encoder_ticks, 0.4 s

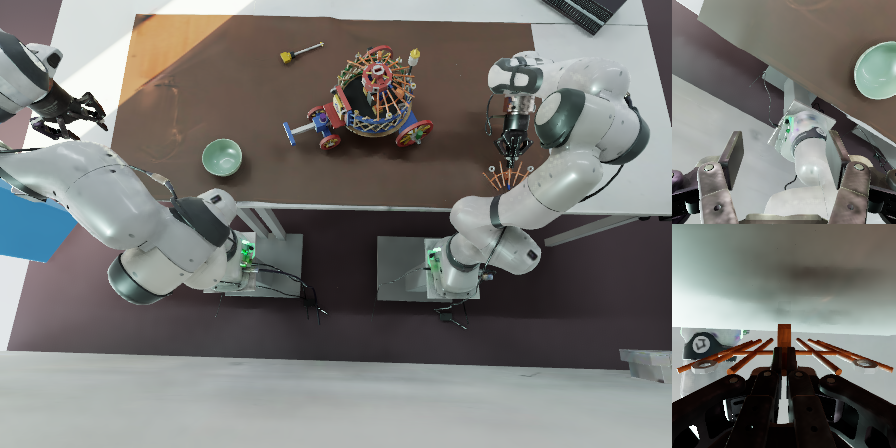R joints -42 23 25 -118 -21 79 -7, 296 -572 50, -86 -2 -51, 4 -100 -3, 6. L joints 37 -43 5 -126 3 81 12, 193 630 373, -6 -3 -100, 54 -84 -1, 66. Camera -219 11 1142, 25 1 -97, 3 -100 0
1574,2312,2337,707,1804,2950,1971,6,2464,1563,2099,613,2086,2967,2182,66

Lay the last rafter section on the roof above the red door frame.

1575,2193,2371,667,1867,2928,1919,0,2462,1705,2035,745,2024,2855,2059,58
